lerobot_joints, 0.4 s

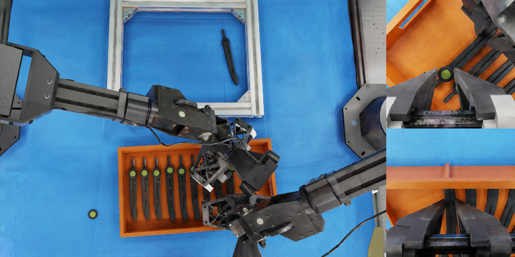R joints 29 23 13 -5 57 -61, -181 -107 17, 11 -1 -99, -7 100 -2, 12. L joints -5 36 -11 -20 44 46, -100 -102 42, -27 -36 -89, -77 63 -2, 20. Camera -162 16 787, 19 -4 -98, 1 -100 4
{"right_j1.pos": 29.3, "right_j2.pos": 23.4, "right_j3.pos": 13.4, "right_j4.pos": -5.5, "right_j5.pos": 56.6, "right_j6.pos": -61.4, "right_grip.pos": 18, "left_j1.pos": -5.4, "left_j2.pos": 36.3, "left_j3.pos": -11.1, "left_j4.pos": -20.1, "left_j5.pos": 43.5, "left_j6.pos": 46.3, "left_grip.pos": 30}

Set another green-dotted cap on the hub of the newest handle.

{"right_j1.pos": 29.3, "right_j2.pos": 23.4, "right_j3.pos": 13.4, "right_j4.pos": -5.5, "right_j5.pos": 56.6, "right_j6.pos": -61.4, "right_grip.pos": 7, "left_j1.pos": -5.5, "left_j2.pos": 37.6, "left_j3.pos": -11.1, "left_j4.pos": -20.3, "left_j5.pos": 43.5, "left_j6.pos": 46.9, "left_grip.pos": 23}
